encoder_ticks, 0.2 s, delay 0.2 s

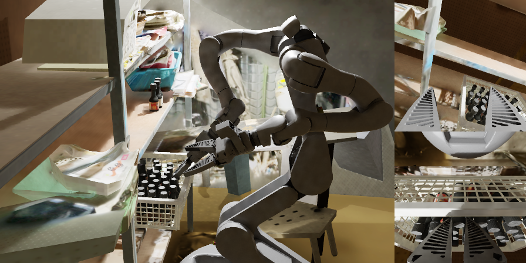R joints 24 -3 -154 -127 -42 -63 59, 445 -47 -199, 65 1 -76, -2 100 0, 26. L joints 142 -17 -10 -167 -17 32 -11, 349 252 2, 92 -2 -39, 11 -94 31, 119. Camera 113 1715 652, 13 -93 -34, -99 -14 0
2324,2019,295,600,1568,1329,2716,26,3660,1859,1939,147,1849,2413,1925,119

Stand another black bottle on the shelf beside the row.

2375,2005,312,546,1576,1335,2732,14,3660,1859,1939,147,1849,2413,1925,119
